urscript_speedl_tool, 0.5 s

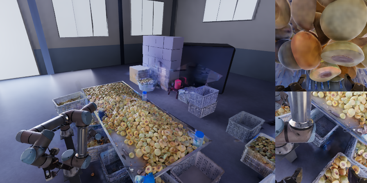R -512 900 662, 29 87 39, 93 -17 -32, 87. L -589 1520 1603, -22 72 65, -96 -4 -28, 76. Camera 1685, 0 41 91, 100 0 0

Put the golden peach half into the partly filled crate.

speedl(in_tool([0.000, 0.000, 0.000, 0.00, 0.00, 0.00]), a=5) # right
rq_move(0) # right
speedl(in_tool([-0.024, 0.014, -0.150, -0.15, 0.28, 0.28]), a=5) # left
rq_move(35) # left
